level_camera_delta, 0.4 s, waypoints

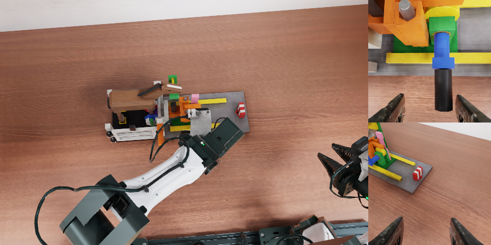R 351 693 170, -48 44 76, 85 0 53, 39. L 40 820 248, -10 84 53, 99 7 8, 41. Camera 910, 1 94 33, 100 -1 0

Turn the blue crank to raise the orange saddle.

R500500500500500500501 L511465490505499493499
